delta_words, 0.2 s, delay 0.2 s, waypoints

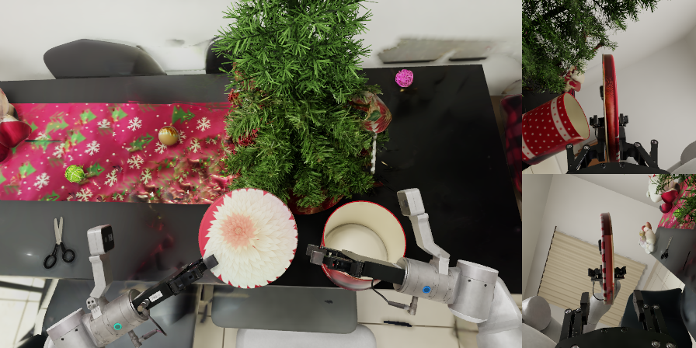R 30 602 119, -96 -18 22, -9 92 39, 52. L -148 585 109, 87 -12 47, 8 -91 -40, 15. Camera 856, -10 91 41, 99 11 0

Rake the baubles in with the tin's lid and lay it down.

R left 14 up 3 away 2 tipaway 0 close 1 L right 1 down 1 near 1 tipaway 0 close 15
